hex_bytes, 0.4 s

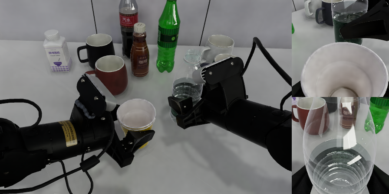R 89 291 305, -48 41 77, 84 -2 54, 60. L -11 310 245, 75 39 53, 58 -1 -81, 65. Camera 398, 1 70 72, 100 -2 0

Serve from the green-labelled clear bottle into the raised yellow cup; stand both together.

72780085A7E580680177974C802850800800800696
